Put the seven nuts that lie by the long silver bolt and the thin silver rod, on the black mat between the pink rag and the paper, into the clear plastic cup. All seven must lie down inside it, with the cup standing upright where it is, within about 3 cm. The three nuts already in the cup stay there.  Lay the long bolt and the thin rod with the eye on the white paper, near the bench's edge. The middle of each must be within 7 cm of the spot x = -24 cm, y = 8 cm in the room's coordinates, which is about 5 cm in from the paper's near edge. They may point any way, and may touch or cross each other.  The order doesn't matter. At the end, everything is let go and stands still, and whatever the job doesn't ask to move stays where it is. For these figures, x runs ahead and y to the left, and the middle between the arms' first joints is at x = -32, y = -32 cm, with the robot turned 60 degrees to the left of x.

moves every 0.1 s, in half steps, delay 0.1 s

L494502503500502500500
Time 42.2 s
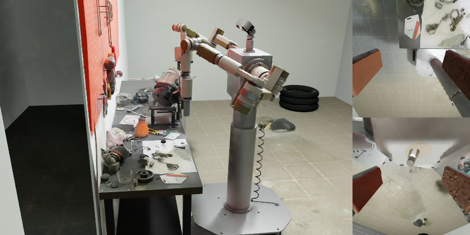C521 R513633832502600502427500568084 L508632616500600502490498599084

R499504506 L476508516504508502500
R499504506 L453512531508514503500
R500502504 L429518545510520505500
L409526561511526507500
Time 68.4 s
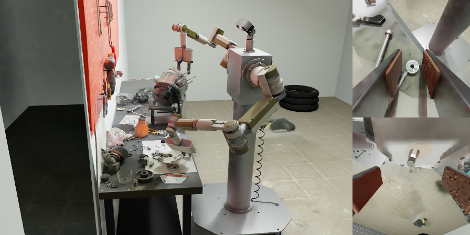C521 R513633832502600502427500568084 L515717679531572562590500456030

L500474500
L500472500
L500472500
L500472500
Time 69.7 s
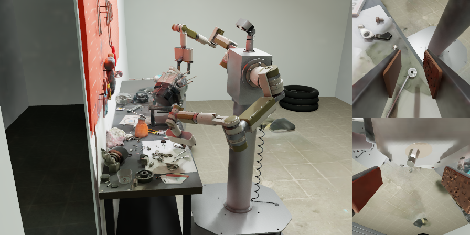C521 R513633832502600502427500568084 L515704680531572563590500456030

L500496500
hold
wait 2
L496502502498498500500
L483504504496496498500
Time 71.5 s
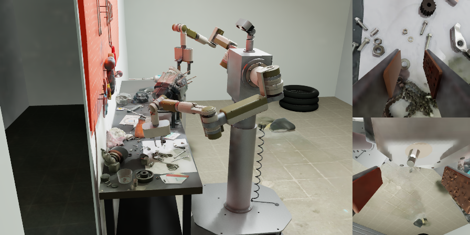C521 R513633832502600502427500568084 L470709700503589546598488515030

L423480569489462505500
L429476569493464505500
L439472570495464506500
L443470563495464508500
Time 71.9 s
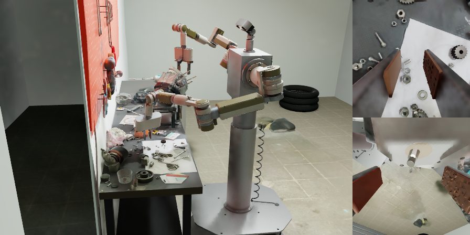C521 R513633832502600502427500568084 L451704715486592537587494549030

L452470561497470508500
L460470556499472506500
L471470553501476506500
L477474546502480504500
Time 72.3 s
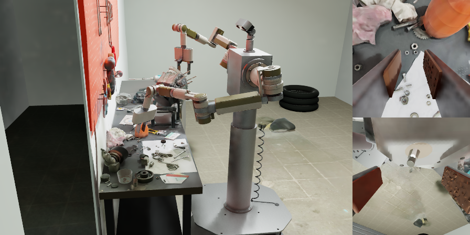C521 R513633832502600502427500568084 L442698727473591532574498567030

L480480534502484504500
L487484527502488504500
L494492516500494502500
L499496506
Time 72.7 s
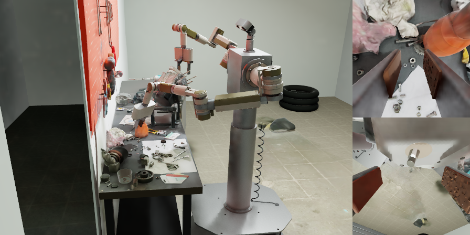C521 R513633832502600502427500568084 L438695732468590529567499574030

hold
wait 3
L496544502504500502500
L494630501507500507500
L506648499506500505500
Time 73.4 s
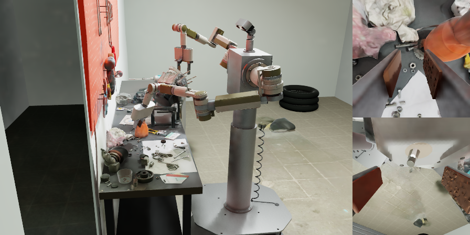C521 R513633832502600502427500568084 L436701733465588532567500574030

L512576499
L504516500
hold
hold
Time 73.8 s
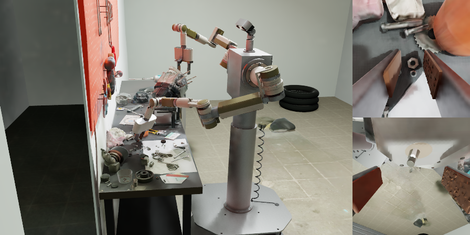C521 R513633832502600502427500568084 L438716732465588533567499574030

hold
L500502500500500500493
L500504500500500500493
L502504502
L502504502
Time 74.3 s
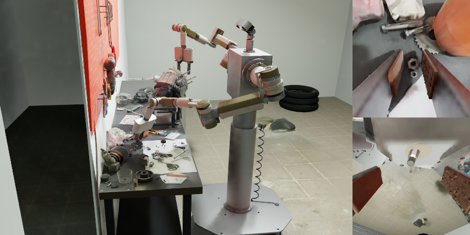C521 R513633832502600502427500568084 L438716732465588533567499574024

L500506500
L500506500
L500504500
L500504502
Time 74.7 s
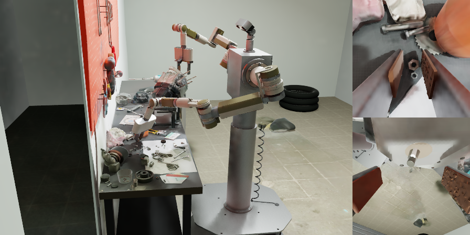C521 R513633832502600502427500568084 L438717732465588533567499574024

L500504502
L502506502
L502506500
hold
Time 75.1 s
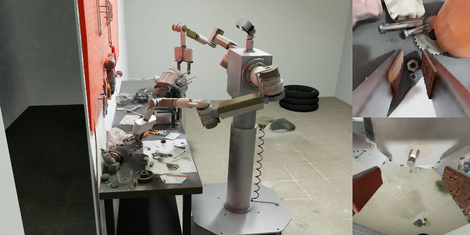C521 R513633832502600502427500568084 L438718733465588533567499574024

hold
hold
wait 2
L500502500500500500486
L500502500500500500486
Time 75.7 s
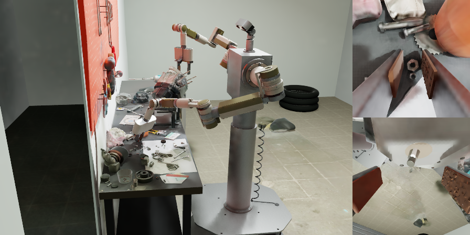C521 R513633832502600502427500568084 L438718733465588533567499574016

L500502500500500500494
L500500500500500500494
L500500500500500500494
hold
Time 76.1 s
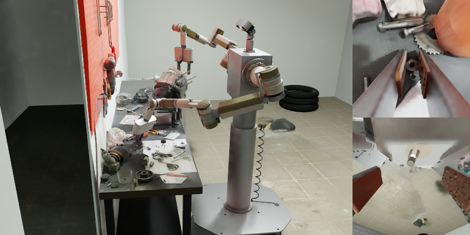C521 R513633832502600502427500568084 L438718733464588533567499574015

L496450502
L496358502
L496342498
L492418495
L496484496
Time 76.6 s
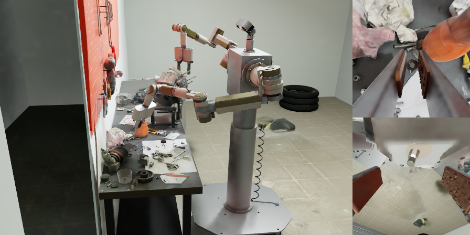C521 R513633832502600502427500568084 L437694733464587533567500574015

hold
hold
hold
L494500479498494500490
L479502428497482494490
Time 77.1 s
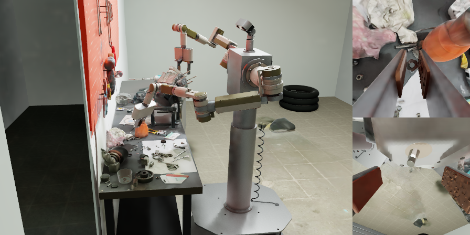C521 R513633832502600502427500568084 L437694732464588532566500575015

L464502360497466488490
L458502297496452483504
L462494255494442483500
L477484230496434483490
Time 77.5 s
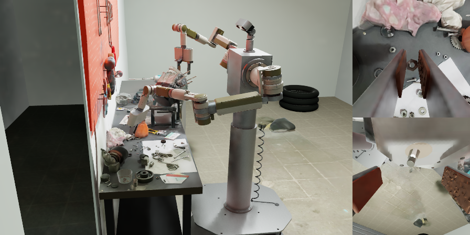C521 R513633832502600502427500568084 L431695692467593516536496593015

L496478220496430483490
L516472224495430485490
L533470254497436488490
L539470291497444490490
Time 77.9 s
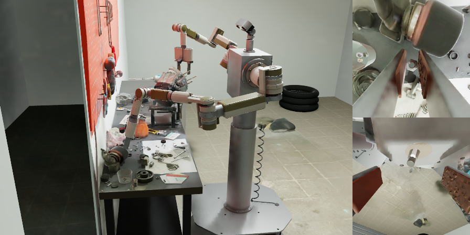C521 R513633832502600502427500568084 L433691641473596500491498600015

L538476345497456494490
L525486410498474496490
L510494465500492498490
L501498494
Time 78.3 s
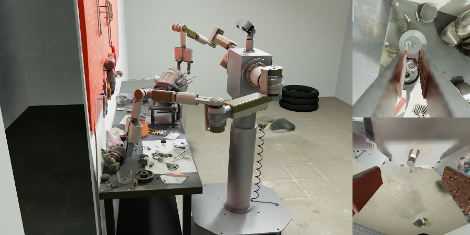C521 R513633832502600502427500568084 L440687613480598492464500593015

hold
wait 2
L488536499
L468614497
L467672493
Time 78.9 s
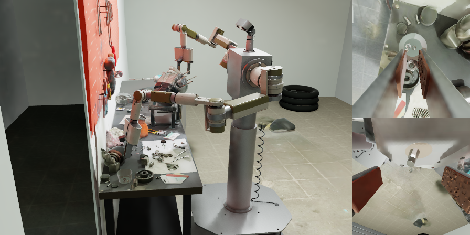C521 R513633832502600502427500568084 L437692613478597492464500593015

L488650499500500498504
L500566500
L502512502500500500490
hold
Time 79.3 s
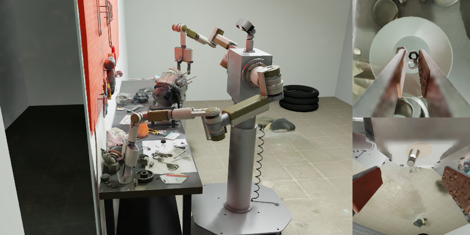C521 R513633832502600502427500568084 L435716613480598492464500593015

L500500500500500500504
hold
L500498500500500500514
L500498500500500500507
